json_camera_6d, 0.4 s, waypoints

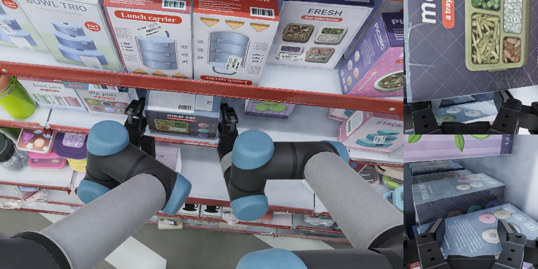R 56 -45 960, -16 -69 71, -7 72 69, 60. L -153 -61 966, 24 -65 72, -6 73 68, 60. Camera 1291, 2 -38 -93
{"right": {"position": [0.056, -0.045, 0.960], "rotation": [0.985, -0.062, 0.161, -0.067, 0.725, 0.686], "gripper": 0.060}, "left": {"position": [-0.153, -0.061, 0.966], "rotation": [0.968, 0.208, -0.138, -0.060, 0.732, 0.679], "gripper": 0.060}}

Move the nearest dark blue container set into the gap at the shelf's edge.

{"right": {"position": [0.055, -0.041, 0.960], "rotation": [0.983, -0.075, 0.170, -0.064, 0.725, 0.686], "gripper": 0.060}, "left": {"position": [-0.153, -0.060, 0.965], "rotation": [0.965, 0.218, -0.147, -0.062, 0.731, 0.680], "gripper": 0.060}}
